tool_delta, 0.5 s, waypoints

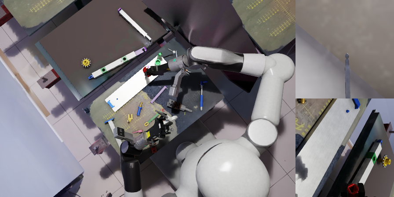R 4 1193 217, -78 60 -16, -62 -78 8, 14. L 84 984 -12, 60 -64 48, 13 -51 -85, 14. Camera 1302, 0 100 8, 100 0 0

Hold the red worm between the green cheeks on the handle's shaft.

R447457439505495456486 L500500500500500500486
